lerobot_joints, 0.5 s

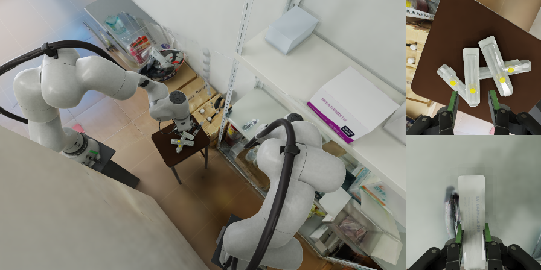R joints 15 30 -9 -130 6 168 24, 560 -441 777, 15 -4 -99, -36 -93 -1, 31. L joints -42 26 -7 -126 6 152 39, 360 59 806, 0 0 -100, -100 2 0, 48. Camera -24 -264 1938, 33 17 -93, 46 -89 0
{"right_j1.pos": 14.9, "right_j2.pos": 30.0, "right_j3.pos": -9.3, "right_j4.pos": -130.2, "right_j5.pos": 6.2, "right_j6.pos": 168.1, "right_j7.pos": 24.5, "right_grip.pos": 34, "left_j1.pos": -42.1, "left_j2.pos": 26.3, "left_j3.pos": -6.7, "left_j4.pos": -126.2, "left_j5.pos": 6.4, "left_j6.pos": 152.2, "left_j7.pos": 39.3, "left_grip.pos": 53}

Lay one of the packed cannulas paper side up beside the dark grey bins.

{"right_j1.pos": 15.4, "right_j2.pos": 30.2, "right_j3.pos": -10.0, "right_j4.pos": -130.2, "right_j5.pos": 5.2, "right_j6.pos": 166.7, "right_j7.pos": 25.7, "right_grip.pos": 0, "left_j1.pos": -42.3, "left_j2.pos": 26.6, "left_j3.pos": -6.6, "left_j4.pos": -125.9, "left_j5.pos": 6.7, "left_j6.pos": 152.0, "left_j7.pos": 39.2, "left_grip.pos": 52}
